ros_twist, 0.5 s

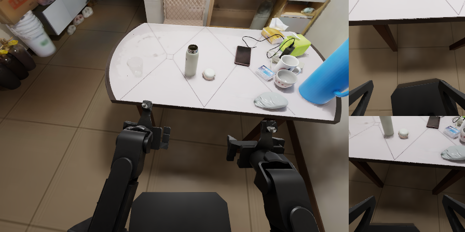R 399 -189 188, 82 1 -58, 1 -100 0, 99. L 445 111 137, 55 -9 -83, -16 -99 0, 99. Base. Camera 219 26 633, 51 1 -86, 0 -100 -1

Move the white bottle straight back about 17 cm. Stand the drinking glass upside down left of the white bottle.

right_twist: {linear: {x: 0.000, y: 0.000, z: 0.000}, angular: {x: 0.00, y: 0.00, z: 0.00}}
right_gripper: {position: 0.099}
left_twist: {linear: {x: 0.000, y: 0.000, z: 0.000}, angular: {x: 0.00, y: 0.00, z: 0.00}}
left_gripper: {position: 0.099}
cmd_vel: {linear: {x: 0.049, y: 0.000}, angular: {z: 0.027}}
